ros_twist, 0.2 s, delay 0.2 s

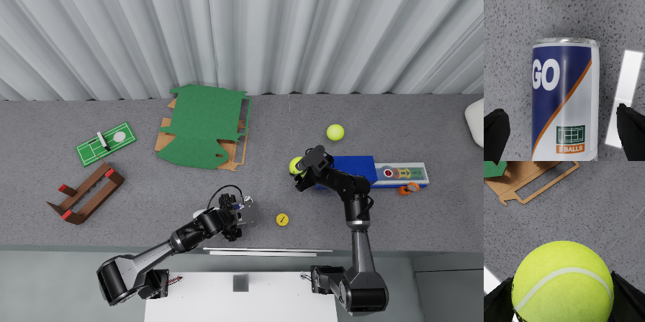R 323 -206 197, 50 38 -78, 66 -75 6, 68. L 197 10 111, 29 -25 -92, -95 -16 -26, 80. Camera -1 -4 1056, 38 -1 -92, -3 -100 0

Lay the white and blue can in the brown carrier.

right_twist: {linear: {x: -0.012, y: 0.018, z: 0.025}, angular: {x: 0.29, y: 0.05, z: -0.21}}
right_gripper: {position: 0.063}
left_twist: {linear: {x: -0.016, y: 0.060, z: 0.005}, angular: {x: 0.21, y: -0.34, z: 0.00}}
left_gripper: {position: 0.089}
